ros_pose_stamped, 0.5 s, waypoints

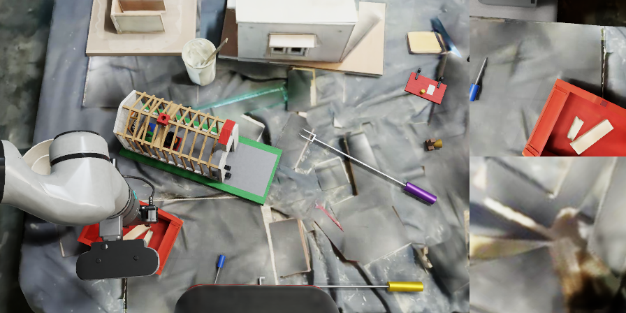R 293 -578 19, 37 -34 -87, 67 74 0, 29. L 241 177 122, 2 5 -100, -7 100 5, 32. Camera 108 2 853, 32 1 -95, 0 -100 -1
right_pose: {position: {x: 0.2934, y: -0.5784, z: 0.0194}, orientation: {x: 0.349, y: 0.900, z: -0.094, w: 0.242}}
right_gripper: {position: 0.0287}
left_pose: {position: {x: 0.2406, y: 0.1766, z: 0.1221}, orientation: {x: -0.034, y: 0.999, z: 0.027, w: 0.013}}
left_gripper: {position: 0.0318}

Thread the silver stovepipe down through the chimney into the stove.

right_pose: {position: {x: 0.2950, y: -0.5784, z: 0.0130}, orientation: {x: 0.348, y: 0.901, z: -0.094, w: 0.243}}
right_gripper: {position: 0.0293}
left_pose: {position: {x: 0.2409, y: 0.1768, z: 0.1219}, orientation: {x: -0.040, y: 0.999, z: 0.027, w: 0.013}}
left_gripper: {position: 0.0324}
